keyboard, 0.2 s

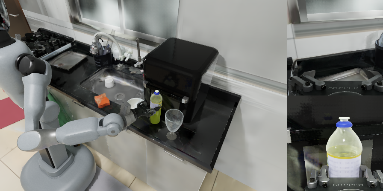R 66 717 731, 75 20 64, 65 1 -76, 54. L -779 695 1418, 72 27 64, 66 2 -75, 102. Camera 989, -1 67 74, 100 1 0

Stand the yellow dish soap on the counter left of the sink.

R> a2 r19 s3 x40
